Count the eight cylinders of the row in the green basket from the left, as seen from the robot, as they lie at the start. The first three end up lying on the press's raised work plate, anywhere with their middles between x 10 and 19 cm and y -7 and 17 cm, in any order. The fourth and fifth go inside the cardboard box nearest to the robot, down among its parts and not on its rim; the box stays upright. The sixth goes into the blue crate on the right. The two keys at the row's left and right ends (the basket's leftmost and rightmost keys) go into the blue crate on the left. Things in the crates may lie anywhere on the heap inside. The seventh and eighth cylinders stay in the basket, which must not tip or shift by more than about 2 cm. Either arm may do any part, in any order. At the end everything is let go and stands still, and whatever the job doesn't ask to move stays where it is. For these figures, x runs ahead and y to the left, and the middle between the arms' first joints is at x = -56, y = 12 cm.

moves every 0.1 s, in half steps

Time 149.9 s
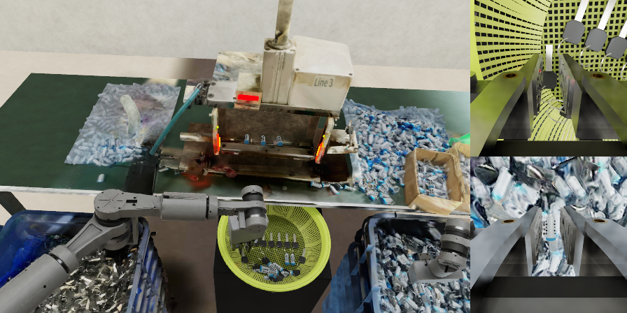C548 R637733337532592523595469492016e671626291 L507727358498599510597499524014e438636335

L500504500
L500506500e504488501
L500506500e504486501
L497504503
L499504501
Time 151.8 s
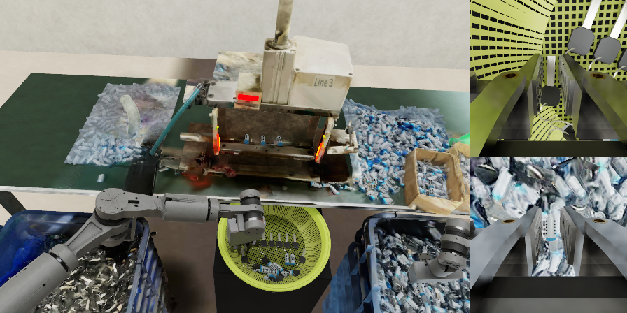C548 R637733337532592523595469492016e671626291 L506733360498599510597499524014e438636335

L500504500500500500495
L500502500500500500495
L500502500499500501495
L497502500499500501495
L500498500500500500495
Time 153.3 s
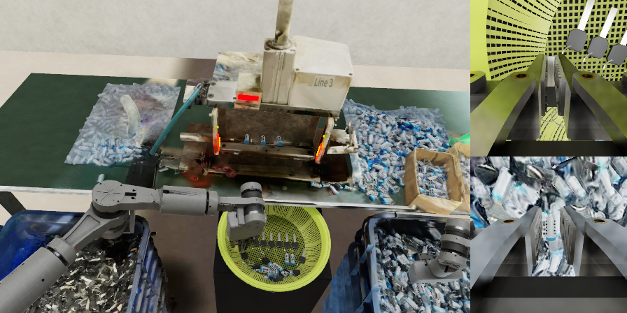C548 R637733337532592523595469492016e671626291 L506725360498600510597500524006e438631337

L501492501e503482503
L499496504
hold
hold
L500494506501502499500e496494504
L493480516506508497500e477478514
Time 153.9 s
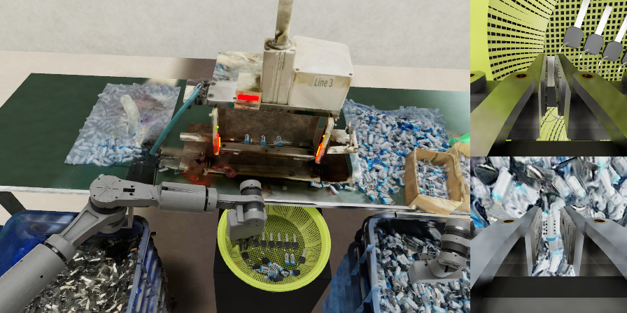C548 R637733337532592523595469492016e671626291 L506724359498600509597500523006e437628337

L483464525508516494500e455460528
L470450527510522490500e432444537
L459444521510526490500e418432537
L448446510510526493500e414428530
L442450496507524493500e414432521
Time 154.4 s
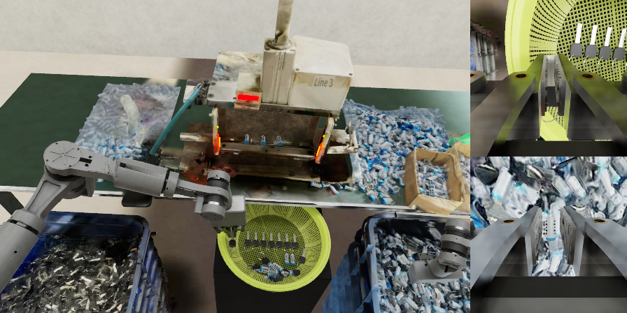C548 R637733337532592523595469492016e671626291 L497711363510598517599490499006e418612346

L443458486504522493500e418440514
L452470483501518496500e436452507
L467482487501510499500e462472501
L489492497e486490500
hold
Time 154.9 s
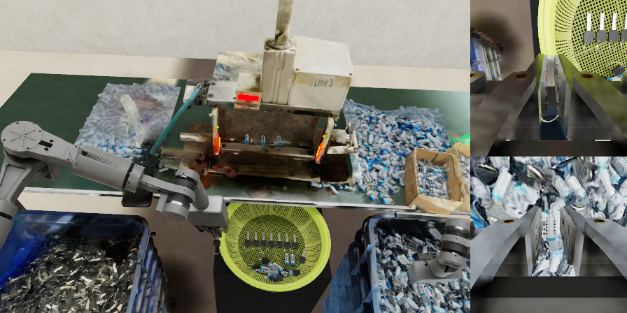C548 R637733337532592523595469492016e671626291 L488705360515597517598487488006e404603348

hold
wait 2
L460516508500498506500e482498501
L361552517500492517500e434494501
L255586507496484530500e384492497
L203598471490480535500e363494487
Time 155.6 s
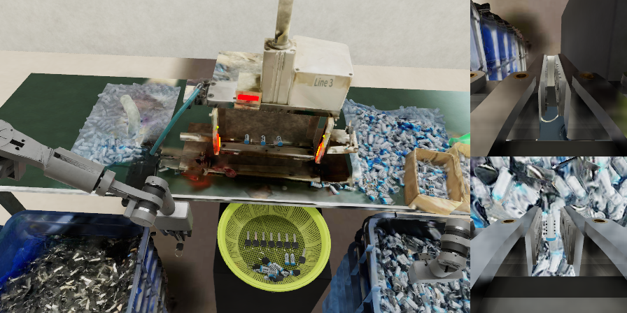C548 R637733337532592523595469492016e671626291 L452718361499599517600502496006e391602347

L227580436486482531500e373494480
L321548439487486518500e414496481
L431518473493494507500e466498491
L489502497
hold
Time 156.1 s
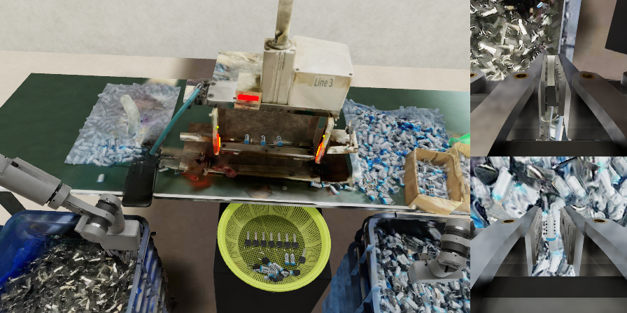C548 R637733337532592523595469492016e671626291 L420727352485598509599515503006e373602344

hold
hold
L486522517503494497500e489514497
L440582562510480496500e465548493
L365642594516470499500e441580483
L295666586516472504500e425592470
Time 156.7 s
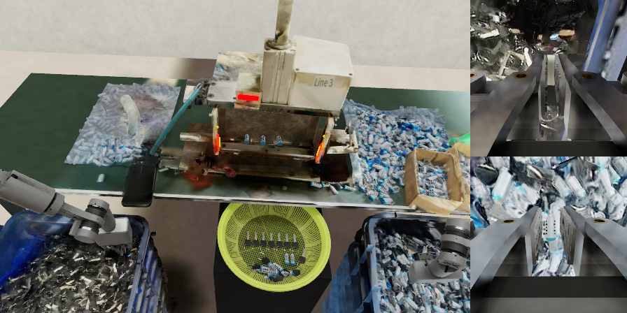C548 R637733337532592523595469492016e671626291 L403748368487598516598510518006e366611342

L274648545511482511500e428582464
L330596508506490511500e452554472
L425538493500496506500e480522489
L486506497
hold
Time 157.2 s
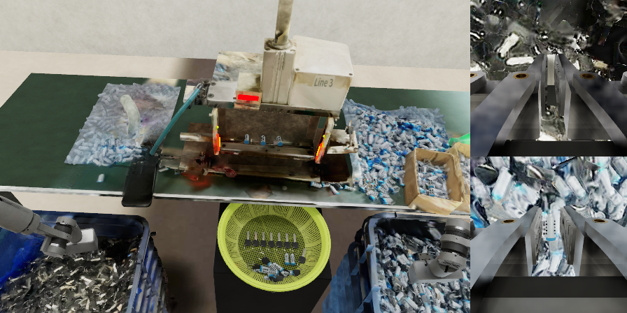C548 R637733337532592523595469492016e671626291 L373764371480596518595515526006e356622337

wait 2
L500512500
L500524500
L499528499
L500528497
L501530499
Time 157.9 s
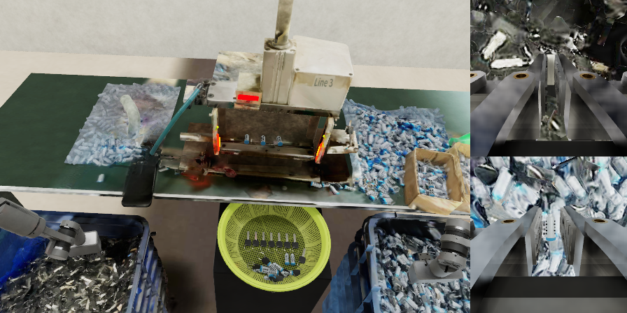C548 R637733337532592523595469492016e671626291 L375770372480596519596515526006e359626337

L499528499
L499518499
L500512497
L500512500
L499506499500500500514
